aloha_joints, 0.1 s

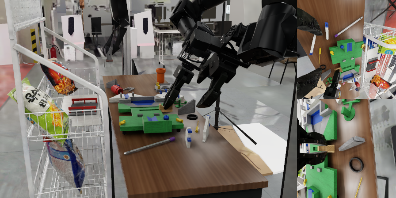R joints -58 -46 100 -121 72 10 74, 382 -101 55, 49 0 -87, 10 99 6, 16. L joints 0 50 -1 -121 114 68 36, 357 153 162, 31 -56 -77, -28 -82 49, 92. Camera 698 1046 438, -20 -94 -29, -98 21 0
[-0.007, 0.876, -0.022, -2.110, 1.997, 1.180, 0.622, 1.00, -1.016, -0.797, 1.750, -2.111, 1.249, 0.179, 1.287, 0.17]

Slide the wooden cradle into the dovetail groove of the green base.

[-0.007, 0.876, -0.022, -2.110, 1.997, 1.180, 0.622, 1.00, -1.020, -0.797, 1.747, -2.105, 1.243, 0.175, 1.281, 0.00]
